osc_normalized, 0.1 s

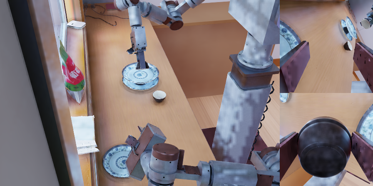R 437 -141 156, -3 61 -79, 0 -79 -61, 59. L 520 233 121, 5 -92 -38, -56 -34 76, 51. Camera 633 935 867, -14 -77 -62, -98 17 0

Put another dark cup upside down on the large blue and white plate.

[-0.012, -0.100, -0.031, -0.175, -0.015, -0.003, 0.05, 0.053, 0.125, -0.070, 0.088, 0.172, 0.097, 0.10]
